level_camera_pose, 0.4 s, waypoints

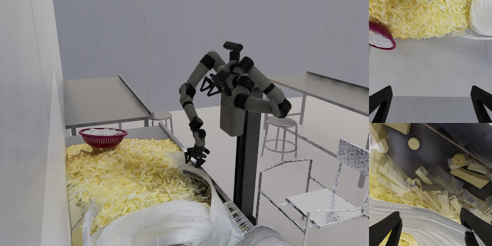R 39 854 1636, -34 94 -5, 72 23 -65, 65. L 106 410 1580, -73 64 -25, 34 1 -94, 89. Camera 932, 0 34 94, 100 0 0
R510714659466594495572523435065 L527603645427564475534501406089

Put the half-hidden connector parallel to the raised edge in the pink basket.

R509726658472594479583512445066
